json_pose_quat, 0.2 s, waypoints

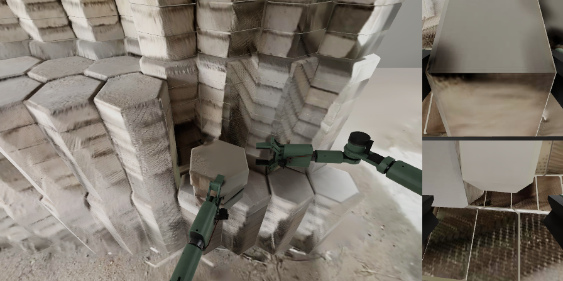R 638 -202 701, 21 97 -12, 2 12 99, 75. L 496 -56 709, 92 -39 -5, -5 0 -100, 73. Base. Head -4 42. Camera 103 -7 1254, 75 -4 -66, -5 -100 0
{"right": {"position": [0.638, -0.202, 0.701], "rotation": [0.073, 0.078, 0.743, 0.660], "gripper": 0.075}, "left": {"position": [0.496, -0.056, 0.709], "rotation": [0.374, -0.403, 0.601, -0.580], "gripper": 0.073}, "base": [0.000, 0.000, 0.000], "head": [-0.070, 0.732]}

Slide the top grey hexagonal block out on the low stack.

{"left": {"position": [0.497, -0.056, 0.709], "rotation": [0.377, -0.403, 0.601, -0.578]}, "head": [-0.068, 0.731]}
